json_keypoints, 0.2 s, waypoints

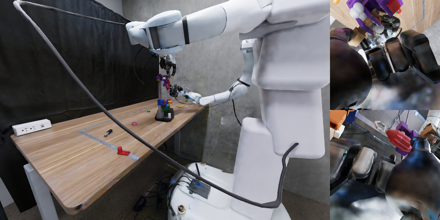R 462 7 240, -14 95 27, -99 -15 1, 43, tips -26 -135 246, -24 -190 246, -5 -143 145, 21 -137 143, 37 -147 131. L 423 79 302, 3 -8 -100, 17 -98 8, 12, tips -39 155 227, -40 179 226, -20 155 132, 0 156 130, 15 166 116. Camera 20 779 294, 52 -82 -26, -84 -54 0
{"right": {"points": [479.1, -107.1, 207.9, 493.4, 12.1, 239.7, 430.7, 2.5, 240.2], "thumb": [-26.2, -134.5, 245.8], "index": [-24.2, -189.6, 246.3], "middle": [-5.1, -142.6, 144.7], "ring": [20.6, -137.5, 143.3], "little": [36.7, -147.4, 131.1]}, "left": {"points": [418.8, 88.3, 421.5, 425.4, 62.9, 303.3, 419.9, 94.8, 300.6], "thumb": [-39.3, 155.4, 226.9], "index": [-39.9, 179.5, 226.1], "middle": [-19.8, 154.7, 132.4], "ring": [0.2, 155.8, 130.3], "little": [14.7, 165.9, 115.8]}}

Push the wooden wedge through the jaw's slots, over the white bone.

{"right": {"points": [481.6, -111.1, 210.7, 498.6, 7.7, 243.6, 433.7, -1.1, 243.8], "thumb": [-26.1, -134.8, 245.8], "index": [-24.1, -189.3, 246.3], "middle": [-5.0, -142.4, 144.9], "ring": [20.5, -137.6, 143.2], "little": [36.6, -147.5, 131.0]}, "left": {"points": [418.8, 88.2, 421.3, 424.2, 68.9, 302.6, 420.8, 88.6, 300.9], "thumb": [-39.4, 155.2, 227.0], "index": [-39.9, 179.3, 226.0], "ring": [0.2, 155.7, 130.3]}}
